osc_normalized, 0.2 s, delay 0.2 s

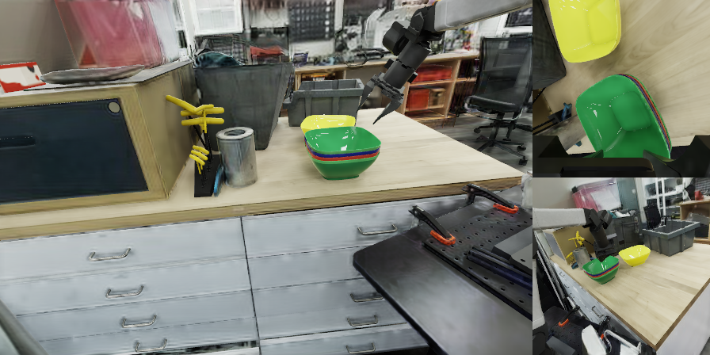R 444 50 178, 44 28 -86, -68 -53 -52, 53. Camera -105 582 387, 82 -32 -47, -40 -91 -8

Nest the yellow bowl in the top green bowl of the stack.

[0.255, -0.116, -0.092, 0.017, -0.033, -0.114, -0.44]
